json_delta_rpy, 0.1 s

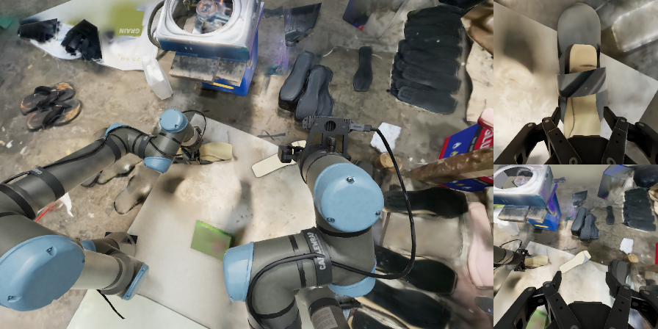R 372 -365 420, 50 0 -87, -1 -100 0, 88. L 445 18 40, 0 -1 -100, 100 10 0, 86. Camera 189 -261 980, 22 8 -97, 11 -99 -5

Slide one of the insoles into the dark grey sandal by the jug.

{"left": {"position": {"x": 2.5, "y": -22.3, "z": 1.0}, "grip": 0.51}}
